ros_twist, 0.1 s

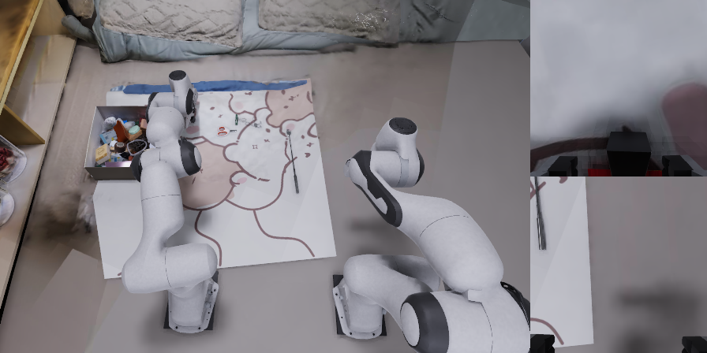R 322 -302 310, -2 -2 -100, 3 -100 2, 78. L 788 426 32, 7 1 -100, -99 15 -7, 51. Camera -174 48 1219, 47 0 -88, 3 -100 1

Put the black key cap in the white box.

right_twist: {linear: {x: 0.000, y: 0.000, z: 0.000}, angular: {x: 0.00, y: 0.00, z: 0.00}}
right_gripper: {position: 0.078}
left_twist: {linear: {x: -0.011, y: -0.004, z: -0.017}, angular: {x: -0.01, y: 0.03, z: -0.01}}
left_gripper: {position: 0.053}
